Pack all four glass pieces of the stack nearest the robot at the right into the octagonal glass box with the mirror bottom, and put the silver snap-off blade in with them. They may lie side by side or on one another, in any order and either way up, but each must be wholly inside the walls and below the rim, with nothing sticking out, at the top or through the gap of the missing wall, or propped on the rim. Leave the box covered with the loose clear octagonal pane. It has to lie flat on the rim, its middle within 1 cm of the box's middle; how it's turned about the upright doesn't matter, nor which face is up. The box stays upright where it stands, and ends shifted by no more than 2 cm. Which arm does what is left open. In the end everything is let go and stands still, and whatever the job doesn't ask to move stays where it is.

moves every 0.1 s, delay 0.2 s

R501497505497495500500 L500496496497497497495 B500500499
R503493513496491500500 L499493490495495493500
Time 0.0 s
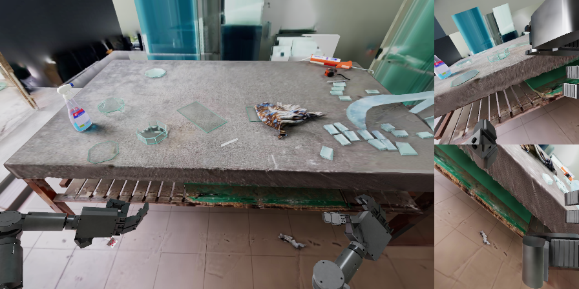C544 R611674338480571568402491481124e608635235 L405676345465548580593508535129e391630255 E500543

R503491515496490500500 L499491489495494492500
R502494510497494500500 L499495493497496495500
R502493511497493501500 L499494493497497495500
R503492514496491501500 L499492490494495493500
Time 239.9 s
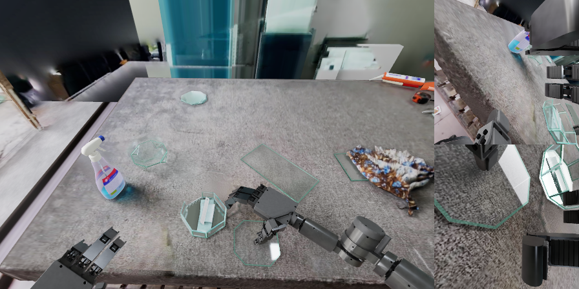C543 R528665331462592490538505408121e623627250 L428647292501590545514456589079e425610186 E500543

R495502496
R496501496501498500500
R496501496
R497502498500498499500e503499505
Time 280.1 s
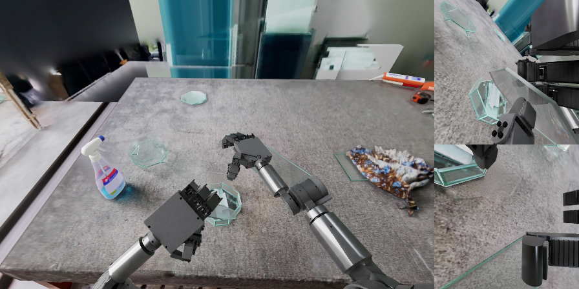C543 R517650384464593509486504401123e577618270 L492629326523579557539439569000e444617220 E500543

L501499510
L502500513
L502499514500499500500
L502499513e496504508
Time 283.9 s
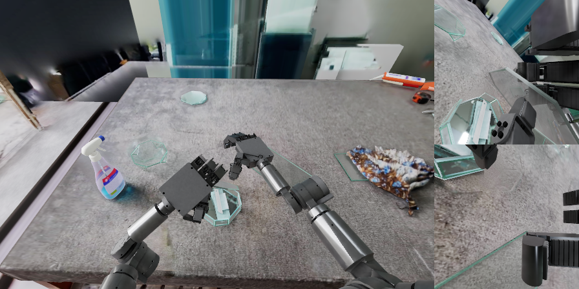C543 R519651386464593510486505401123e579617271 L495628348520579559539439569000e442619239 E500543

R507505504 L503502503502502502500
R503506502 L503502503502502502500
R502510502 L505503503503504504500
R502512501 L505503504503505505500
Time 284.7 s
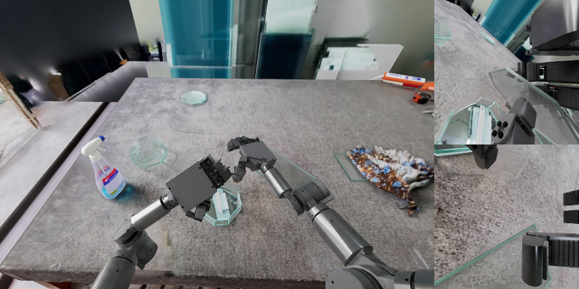C543 R522658388464593509486504401123e579615275 L499630350518576562552439560000e438621247 E500543

L505504504503504504500
L504505504502503503500
L503507504502502503500
L502505502
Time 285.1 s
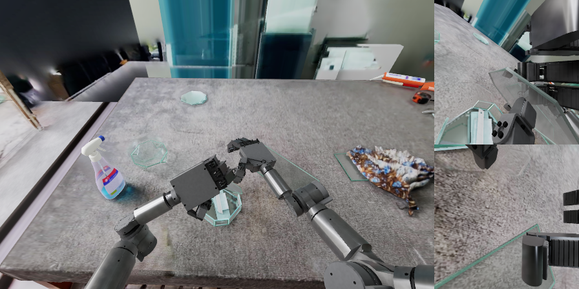C543 R523660388463593509486504401123e578614276 L501632352517574565559440554000e435620253 E500543

L501505501
L501506501
L501506501
L501505501
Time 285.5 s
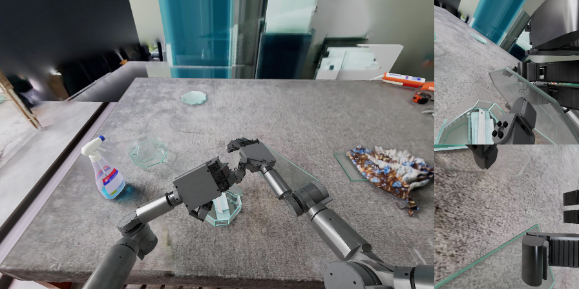C543 R523660388464593509486504401123e578614276 L502634353516574565561440552000e435620255 E500543

R499500499 L501505501
R498500498 L500505500
R498501498 L500504500
R499501499 L500504501
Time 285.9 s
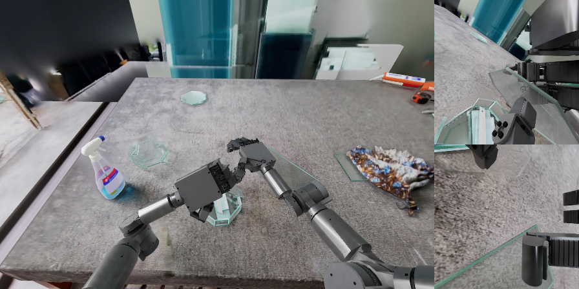C543 R522659388464593510486505401123e578614275 L503636353516574565561440552000e435620256 E500543

R499501499 L500504501
R499501498 L500504500
R499501498 L501503500
R499501498 L501503500
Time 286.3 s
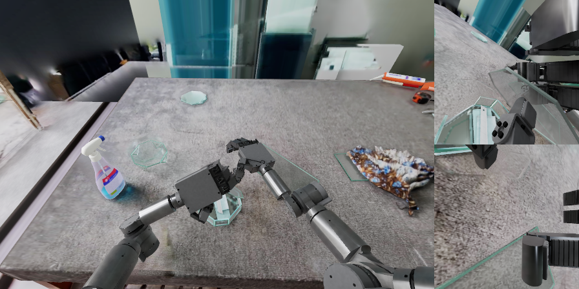C543 R522659387463593509486505401123e577614275 L503638353516574565561440552000e434620257 E500543

R498500499 L500503500
R499500499e504502501 L500503500
R499501499e504503500 L500502500
R499501498 L500502500
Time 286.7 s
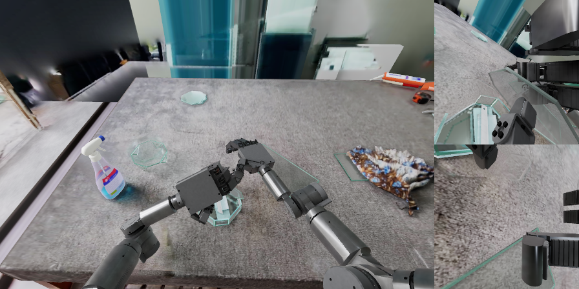C543 R521659387464593510486506401123e577615274 L503639353516574565561440552000e434620257 E500543

R499501498 L500502501
L500502500
L500502500
L500503500
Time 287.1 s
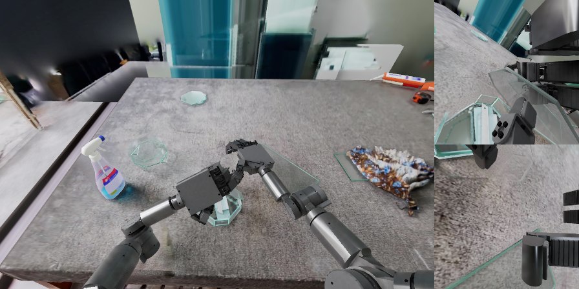C543 R521660386464593510486505401123e578615274 L503640353516574565561440552000e434620258 E500543

L500503500
L500503500
L500502500
hold
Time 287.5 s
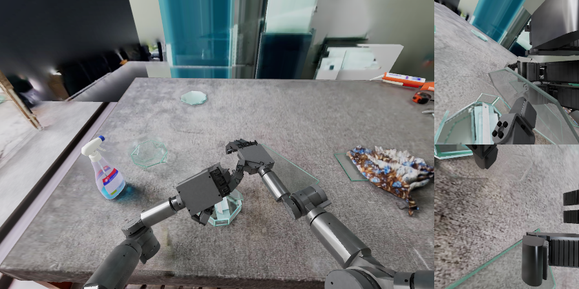C543 R521660386464593510486505401123e578615274 L503641353516574565561440552000e434620258 E500543

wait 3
L500501500
R499502500
R499502499 L500501501
R499502499 L500502501
R500502499
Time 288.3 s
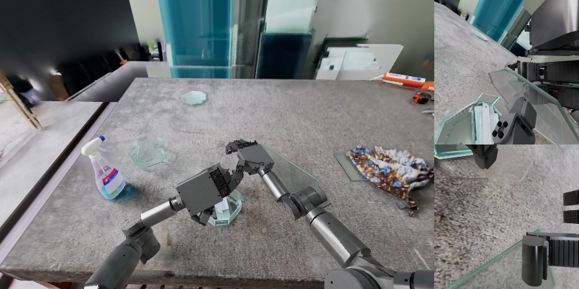C543 R521660386464593509486504401123e578615274 L503641353516574565561440552000e434619258 E500543

R499502499 L501501500
hold
hold
hold
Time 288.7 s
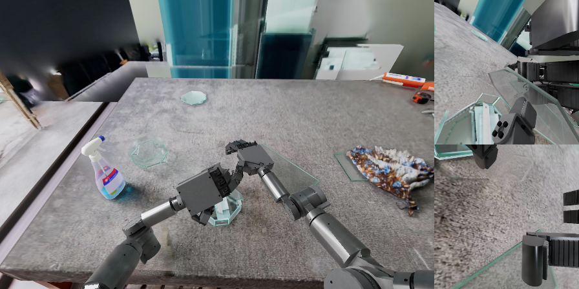C543 R520661385464593509486504401123e577615274 L503642353516574566561440552000e434619259 E500543

hold
R500501500
R500502500
R500502500
R500503499
R500503499
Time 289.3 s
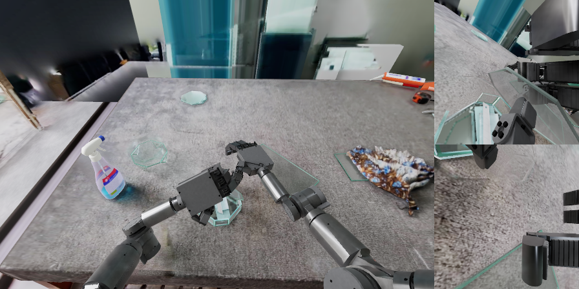C543 R520661385464593509486504401123e577615274 L503642353516574566561440552000e434619259 E500543

R500502500
R500502500
R500503500
R500502500
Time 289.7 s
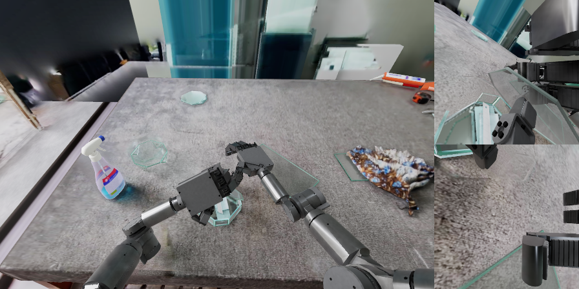C543 R520662385463593509486504401123e577614274 L503642353516574566561440552000e434619259 E500543

R500502500
R500503500
R499502500
R499502500
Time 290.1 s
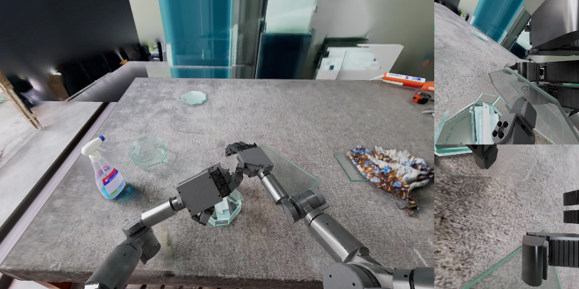C543 R520663385463593509486504401123e577614275 L503642353516574566561440552000e434619259 E500543

R500502500
hold
hold
hold
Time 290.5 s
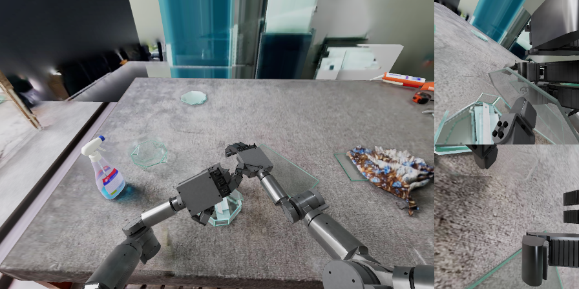C543 R520663385463593509486504401123e577613275 L503642353516574566561440552000e434619259 E500543

hold
L500501500500501500514
L500501500500501500507
hold
hold
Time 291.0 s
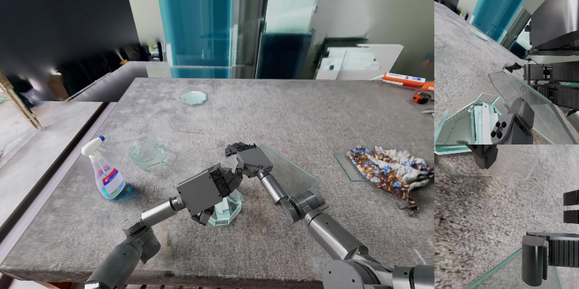C543 R520663385464593510486505401123e577613275 L503642353517574565562440551009e434619259 E500543

L500501500500500500506
hold
L500500500500500500505
L500500500500500500506
hold
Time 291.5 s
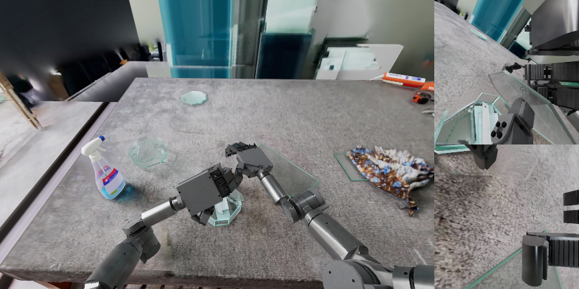C543 R520663385464593510486505401123e577613275 L503642353517574565562440551004e434619259 E500543

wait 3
L500501500500500500505
L500501500500500500505
hold
hold
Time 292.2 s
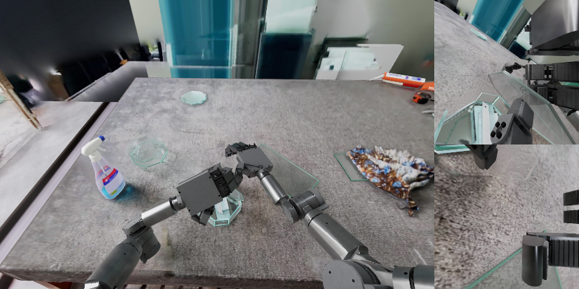C543 R520663385464593510486505401123e577613275 L503642353517574565562440551006e434619259 E500543

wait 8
L499499499499499500506
L499498498497498500506
L499499498496497500507
L499499498496497500505
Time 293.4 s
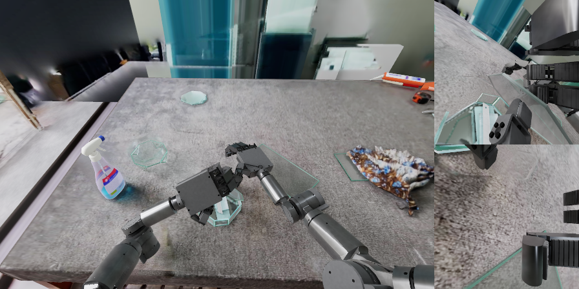C543 R520663385464593510486505401123e577613275 L503641353517574565561441553011e434619258 E500543

L499500497496497500507
L499499497497497499506
L498500498497498499506
L498501498496498500500
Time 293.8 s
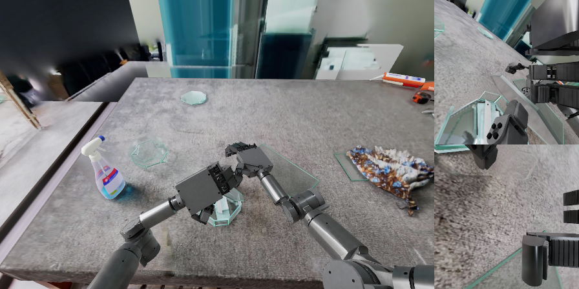C543 R520663385464593510486505401123e577613275 L502640352514578561558444559021e436620253 E500543

L498501498496497500506
L498501497497497500505
L499501498
L499501499498499500500
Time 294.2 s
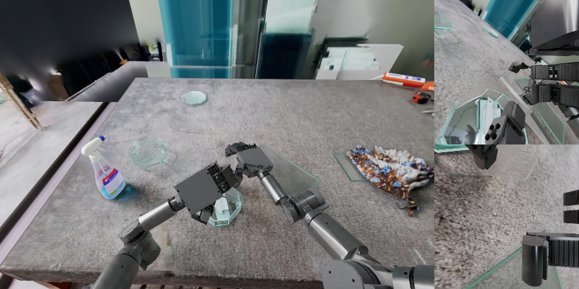C543 R520663385464593510486505401123e577613275 L501640352512581557555447564027e438620250 E500543

R500500500 L498501499497499500500
L498501498
L499501498498498500508
L499501498497498500507
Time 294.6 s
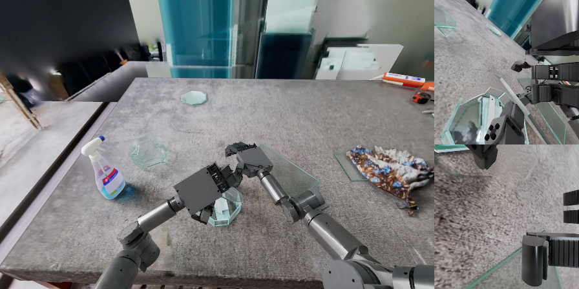C543 R520663385464593510486505401123e577613275 L501640351511583555554448566028e438620248 E500543

L499501498498499500500
L498501499498498500500
R501500500 L498502498497498499500
Re505503501 L499501498
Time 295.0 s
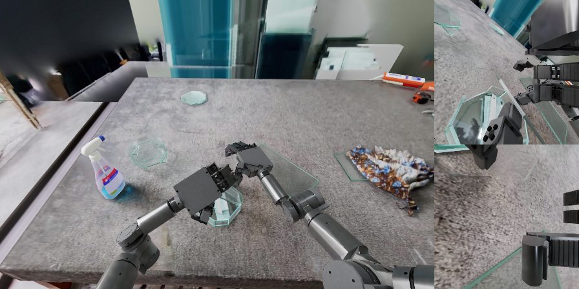C543 R520663385464593510486505401123e577613275 L500640351510584553553450569034e439620246 E500543

L499501499498498500508
L498501499497498500508
L498501498
hold
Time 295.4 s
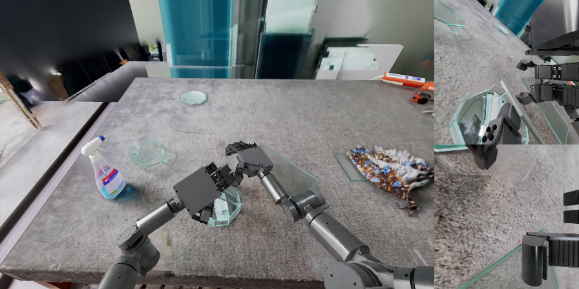C543 R520662385464593510486505401123e578614275 L499641350510586550550453572039e440620244 E500543

hold
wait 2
R500500500 L500502500499499500500
L500503499
R500500500 L499503499499499500507
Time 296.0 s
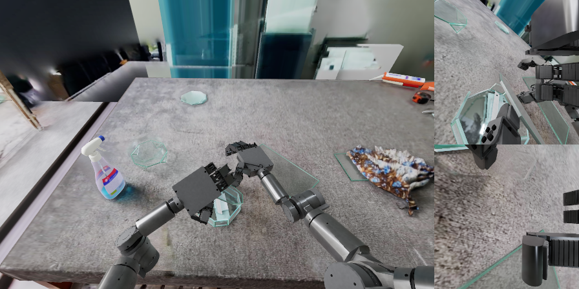C543 R520662385464593510486505401123e578614275 L499641350509587549550454573040e440620243 E500543

R500499501 L499503499499500500507
L499503499500500500507
L499504499500499500505
L499503499499499500506
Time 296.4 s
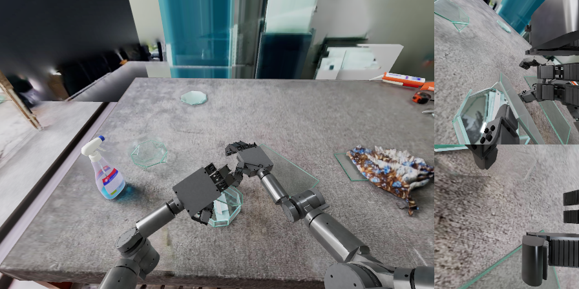C543 R520662385464593510486505401123e578614275 L499642349509587548549454574048e441620242 E500543

R500499500 L499503499
L499502500
L500502500
L500503499
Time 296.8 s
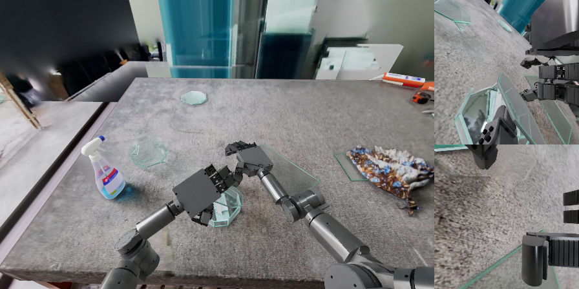C543 R520662385464593510486505401123e578614275 L499643349509588547549455575053e441620241 E500543

L499503499
L499502500499500500507
L500502499499499500507
R500500500 L500502499
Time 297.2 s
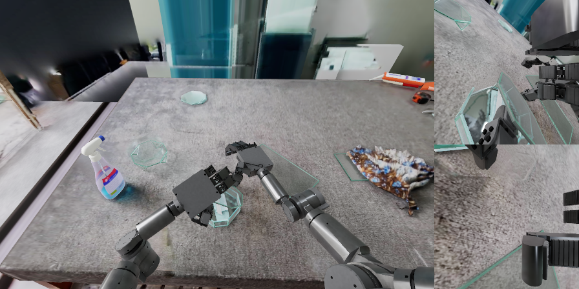C543 R520662385464593510486505401123e578614275 L498643349508588547549455575054e441620241 E500543

L499503499
R500500500 L499502500
L500502500
L499503499499500500507
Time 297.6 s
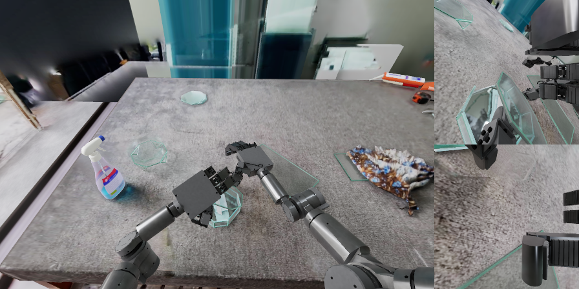C543 R520662385464593510486505401123e578614275 L498644348508588547548456576059e441620241 E500543

L499503499499500500507
R500500500 L499502499
hold
hold
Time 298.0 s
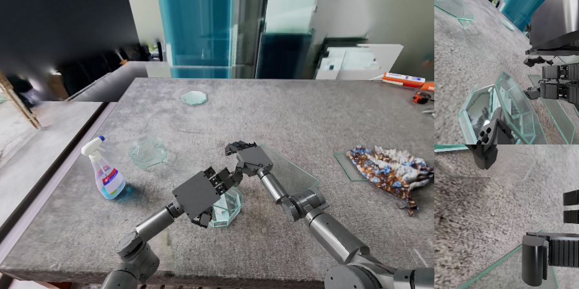C543 R520662385464593510486505401123e578614275 L498645348508589546548456576064e441620241 E500543

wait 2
R501499501 L500502500
R501497501 L500503499
R501497501 L499503499
R501497501 L499502499
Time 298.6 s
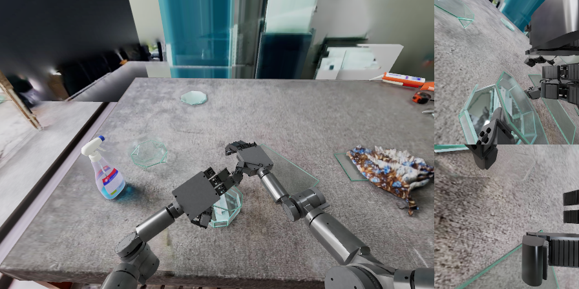C543 R520661386464593510486505401123e578615275 L498646348508589546548456576065e441620241 E500543

R500497501 L499502499
R500497501 L499503499
R503499499 L499503499
R504500497
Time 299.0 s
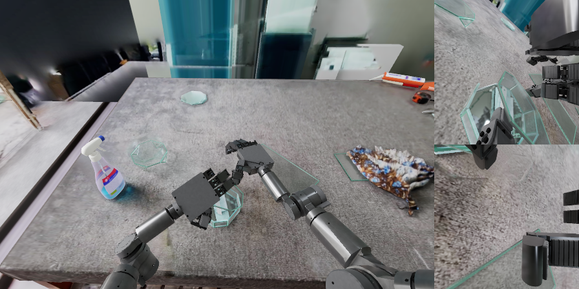C543 R520660386464593510486505401123e579615274 L497646347508589546548456576065e441620240 E500543

R505501496 L499502499
R505501497
R505502497
R505501497 L500502500
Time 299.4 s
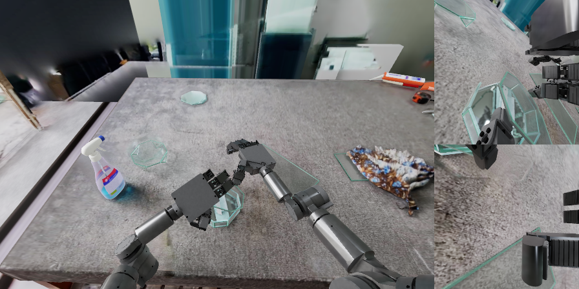C543 R522659385464593510486505401123e580617272 L497647347508589546548456576065e440620240 E500543

R503501498
R503501498
R503501497 L500501499
R503501498
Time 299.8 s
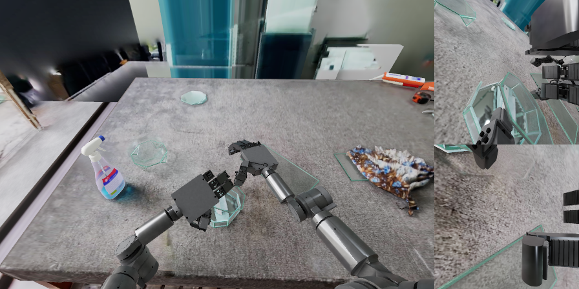C543 R524659384464593510486505401123e582619271 L497648347508589546548456576065e440620240 E500543

R501501498
R499501498
R498501498
R498500498
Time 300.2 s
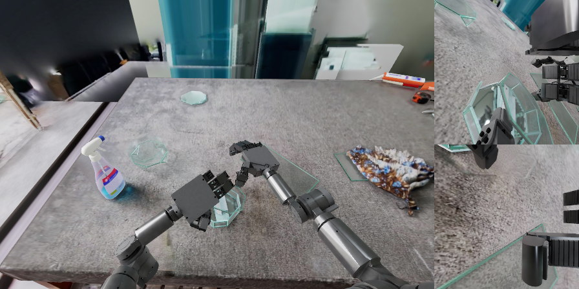C543 R525659383464593510486505401123e583620270 L497648347508589546548456576065e440620240 E500543

R499500498
R499501498 L499500499
R498500499
hold
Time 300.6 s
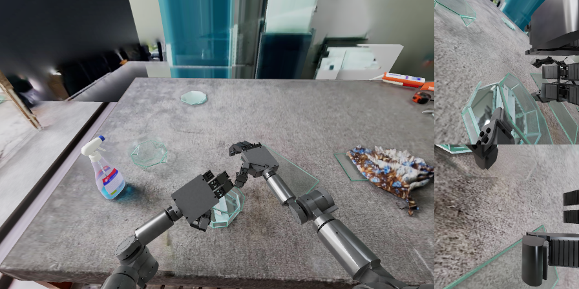C543 R524659382464593510486505401122e583620269 L497648347508589546548456576065e440620240 E500543

R498500499 L499500499
R498500499 L498500498
L499500498
R499500499 L499500499
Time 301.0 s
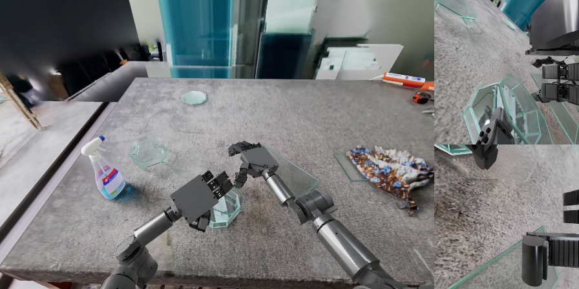C543 R523659382464593510486505401122e582620269 L496648346508589546548456576065e440621239 E500543

R498500498 L499500499
L499501499
R499500499 L499501498
R498500499 L499500498
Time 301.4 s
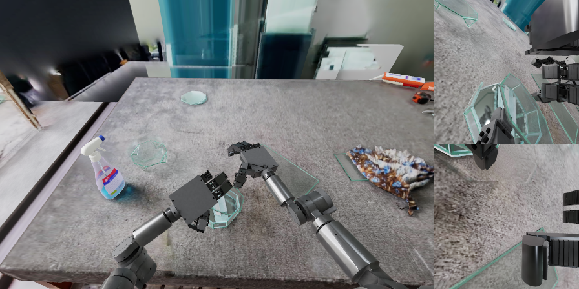C543 R523659381464593510486505401122e582620268 L496647346508589546548456576065e440621239 E500543

hold
R499500499 L499500499
R498500499 L498500498
hold
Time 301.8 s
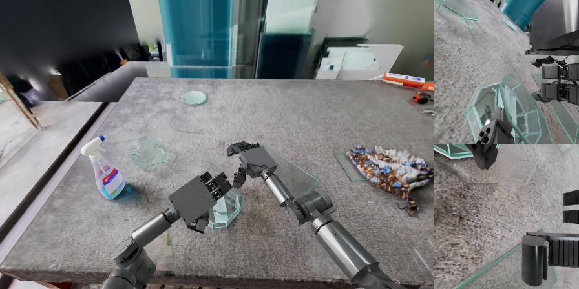C543 R522659381464593510486505401123e581620268 L495647345508589546548456576065e440621238 E500543

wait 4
L501501501
L502501502
L503501503
L502500503
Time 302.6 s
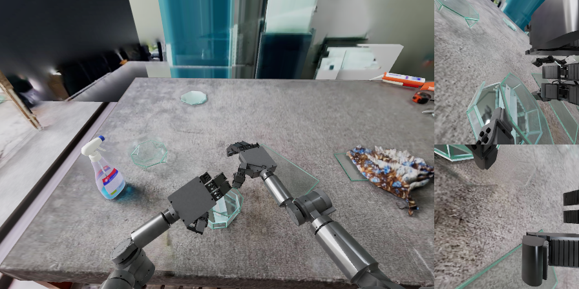C543 R522658381464593510486505401123e581620268 L495648345508589545548457576065e440621238 E500543

L502501503
L502502503
L502502503
L502502503
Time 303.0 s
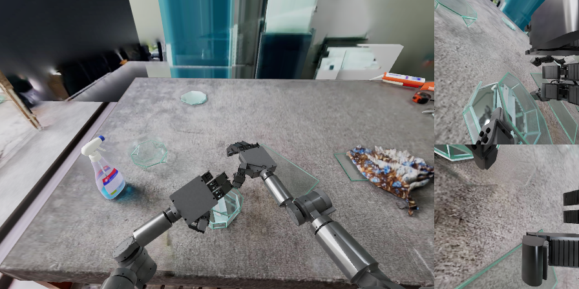C543 R522658381464593510486505401123e581620268 L497648346508589546548456576065e440621239 E500543

L502503502
L502503502
L501502502
L501501502
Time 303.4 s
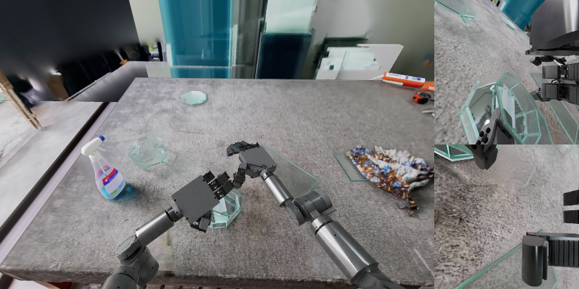C543 R522658381464593510486505401123e581620268 L497649347508589546548456576065e440620241 E500543

L502502502
L501502502
L500502501
L500502500
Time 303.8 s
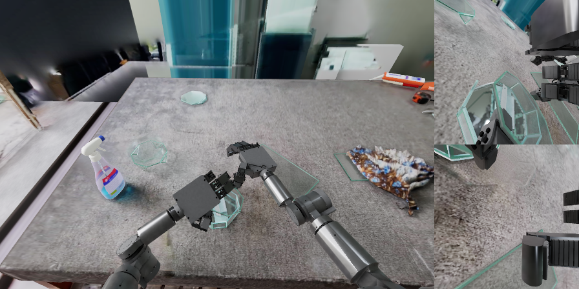C543 R522658381464593510486505401123e581620268 L498649348508589546548456576065e440620241 E500543

hold
R500500500 L500502500
L500503500
hold
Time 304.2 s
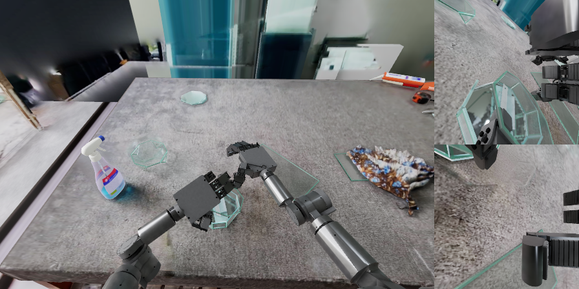C543 R522658381464593510486505401123e581620268 L498650348508589546548457576065e440620242 E500543

L500501501
R500500500 L500502500
hold
L500502500
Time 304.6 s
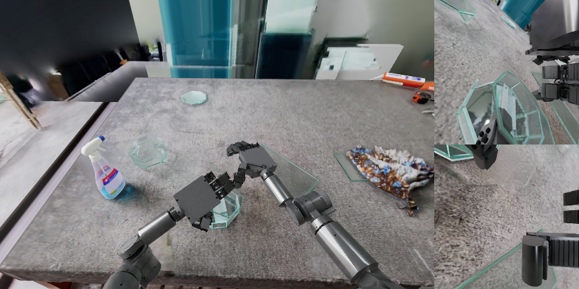C543 R522658381464593510486505401123e581620268 L498650348508589546548457576066e440620242 E500543

L500503500
L500502500
R501500501
hold
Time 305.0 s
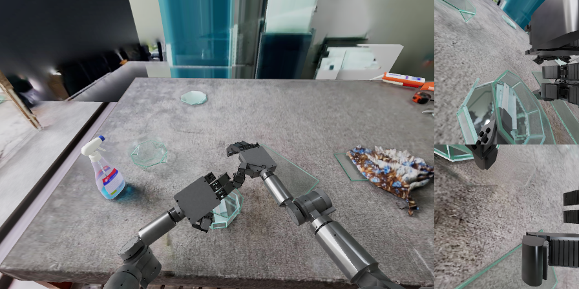C543 R521658381464593510486505401123e581620268 L498651348508589546548457576066e440620242 E500543

R501500501
R501501501
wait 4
R503500502
R506500504
R506501504
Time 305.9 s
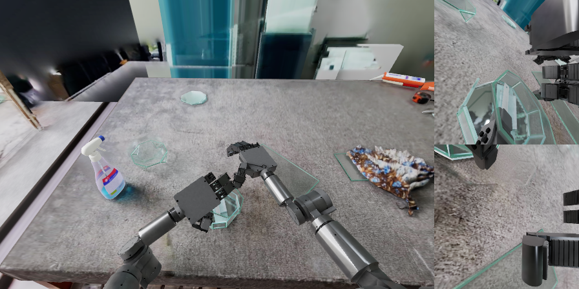C543 R522658381464593510486505401123e582620268 L498651348508589546548457576066e440620242 E500543

R506501503
R506502500
R507502498
R506502496
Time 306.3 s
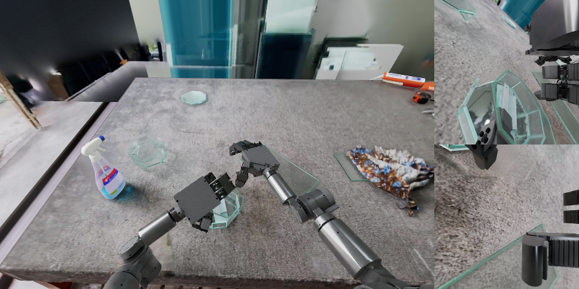C543 R525659383464593510486505401123e584620269 L498651348508589546548457576066e440620242 E500543

R506503495
R506503495
R506503495
R503502496
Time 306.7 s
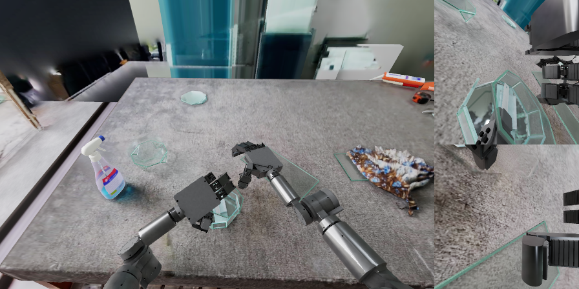C543 R528659381464593510486505401123e586622267 L498651348508589546548457576066e440620242 E500543

R500501497
R499500497
R498501497
R498501497
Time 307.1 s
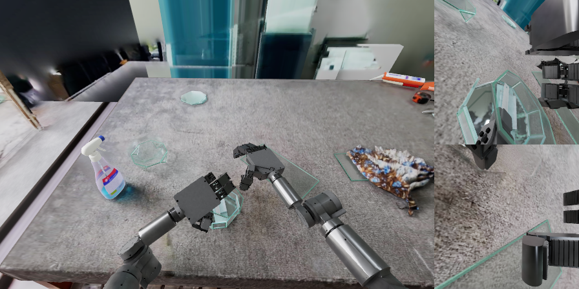C543 R528660380464593510486505401123e587623266 L498651348508589546548457576066e440620242 E500543

R498500498
R497500499 L499500500
R496499500 L498500499
R496499500 L499500498
